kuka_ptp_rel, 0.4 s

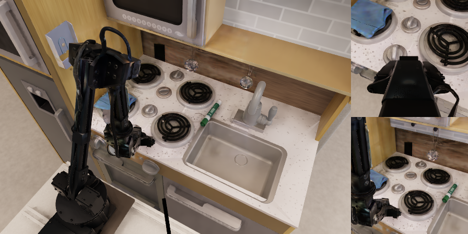R joints -1 28 67 -20 -49 -3, 241 40 4, 64 27 -72, 38 -93 -1, 48. Camera -88 -266 644, 55 31 -78, 49 -87 -1

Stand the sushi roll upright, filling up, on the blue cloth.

PTP_REL {A1 0.20, A2 0.39, A3 -0.47, A4 0.45, A5 0.01, A6 0.31}
GRIP(0.0)
